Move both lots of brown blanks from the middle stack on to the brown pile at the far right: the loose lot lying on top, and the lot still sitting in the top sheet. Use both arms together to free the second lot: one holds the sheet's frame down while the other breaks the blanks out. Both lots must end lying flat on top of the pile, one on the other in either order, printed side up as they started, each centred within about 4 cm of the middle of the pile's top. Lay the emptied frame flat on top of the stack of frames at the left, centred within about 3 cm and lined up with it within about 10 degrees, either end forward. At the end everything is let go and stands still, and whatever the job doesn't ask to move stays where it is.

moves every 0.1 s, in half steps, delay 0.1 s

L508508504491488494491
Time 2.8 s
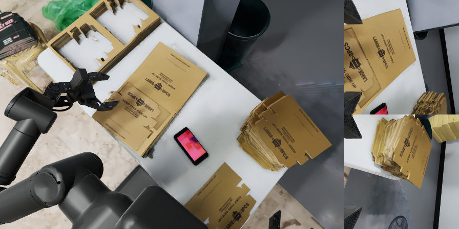C574 R603723226540559570587499451108e514710142 L448724343574559531539500408108e373681243

L515518507482476488492
L526524509473464482480
L531528513468456478484
L536528514467454477476
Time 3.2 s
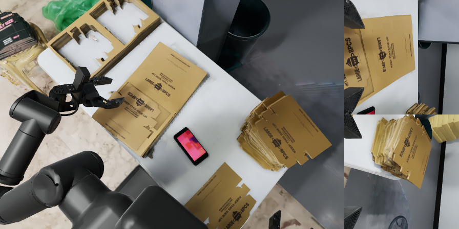C574 R603723226540559570587499451108e514710142 L451730346571558539560479423091e380689243

L537528516467454477483
L539524517467454474476
L536524521467452474484e597580511
L533524523467452474477e603570512
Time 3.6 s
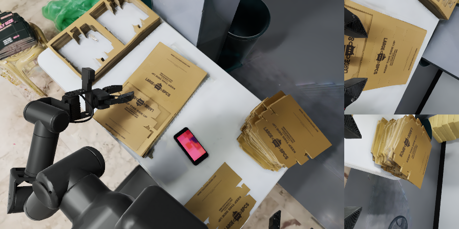C574 R603723226540559570587499451108e514710142 L457737348565558548576452456065e397705244

L531530520467452477484
L534530521466452475476
L536526521466452472483e530510484
L531534517466452475476e482488471
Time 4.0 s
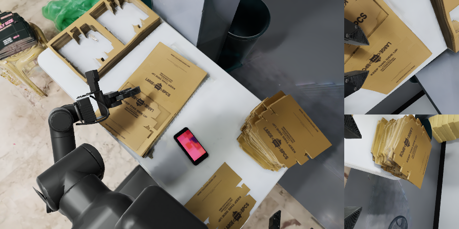C574 R603723226540559570587499451108e514710142 L463742353557559557574432497039e413714244

L530548501461454478483
L534546501461456478476
L537542504462456477483e500498493
L532544505469460480479e500500500
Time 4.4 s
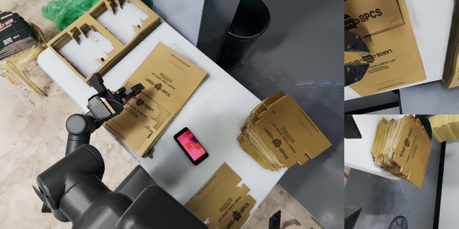C574 R603723226540559570587499451108e514710142 L468750356547567558556427539013e413714240

L530548501471466483486
L522546500483482490494
L519538504494494495500e481496515
L504530502e458488517
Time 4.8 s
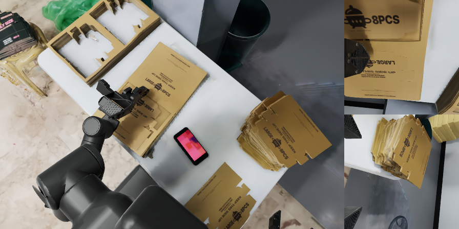C574 R603723226540559570587499451108e514710142 L472758357543570557543429555000e415714241

L501524494
L501520494
L501518497e467488513
L501516497e456484518
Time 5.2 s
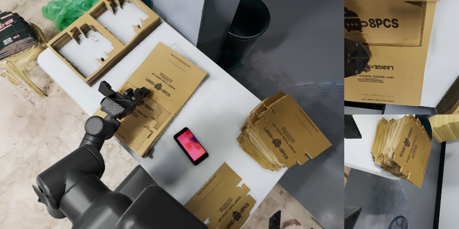C574 R603723226540559570587499451108e514710142 L472761357543570557542429556000e410713243

L500518493
L500514493
L497514492e488494504
L497512492e489494502
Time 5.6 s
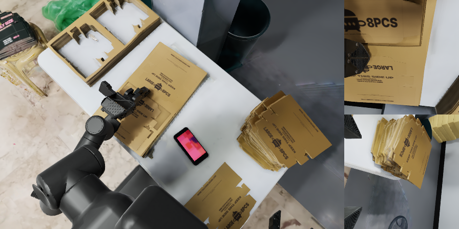C574 R603723226540559570587499451108e514710142 L472762358543569557542428555000e405711246

L497514492
L497512492
L497512492
L497512492
L497512492
L493504486
L488496479
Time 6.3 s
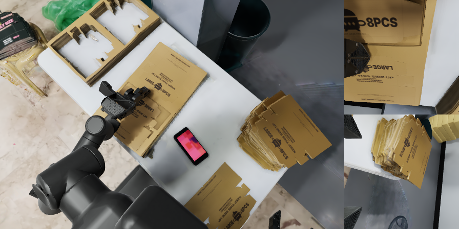C574 R603723226540559570587499451108e514710142 L472762357543570557542428555000e402710246

L484504477e457476498
L485514481e450472505
L484516473
L482508466
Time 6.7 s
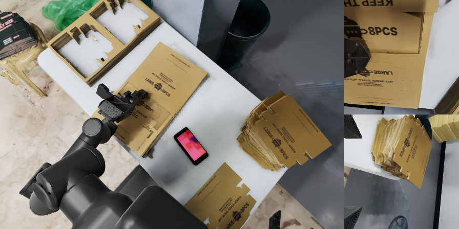C574 R603723226540559570587499451108e514710142 L469763354543570557542429556000e397707245

L476508465e461468486
L475508467e454464490
L475508464
L477508463
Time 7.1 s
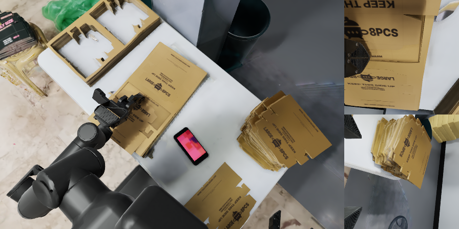C574 R603723226540559570587499451108e514710142 L466763349543570557542428555000e391702243

L481508472
L485508479e471474500
L490484485e467470508
L494462487
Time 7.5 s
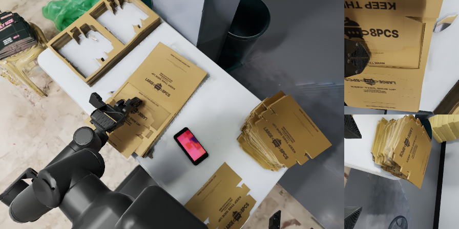C574 R603723226540559570587499451108e514710142 L463762345543570557542429556000e387697240

L483468475505502497500
L467486459512500492500
L441508424512500492500
L430506409515500490500e457394430
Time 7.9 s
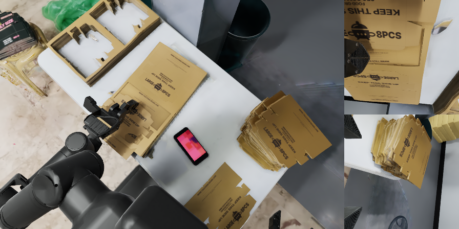C574 R603723226540559570587499451108e514710142 L458757338548563562538422550000e382687232

L419512400512500492500e454382444
L421518392508500494500
L421518392507500493500
L419518393507500493500e483410475
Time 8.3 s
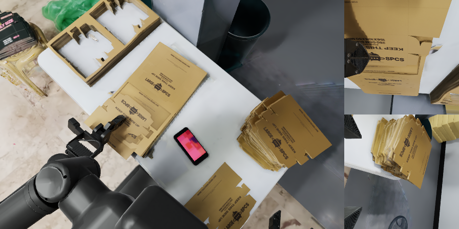C574 R603723226540559570587499451108e514710142 L445757322552553567532415542000e377670222

L419516396508500494500e479418495
L421518392507500495500
L432516408507500495500
L443514425505500497500e490470510
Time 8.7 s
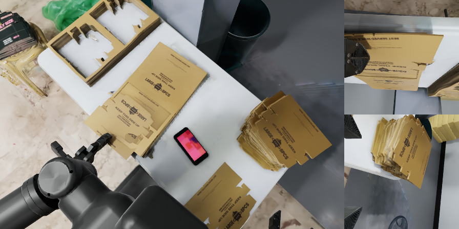C574 R603723226540559570587499451108e514710142 L429758301555543572526410534000e374657218

L468524457505500494519e485502527
L485538474505500494519
L499532491507500493525
L503520498508500494515e494532523
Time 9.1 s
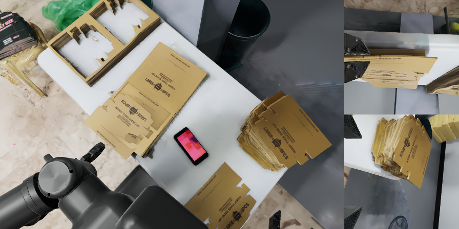C574 R603723226540559570587499451108e514710142 L424763295556536574522407529019e373658221

L503510501505500497509e493516522
L503506498
hold
hold
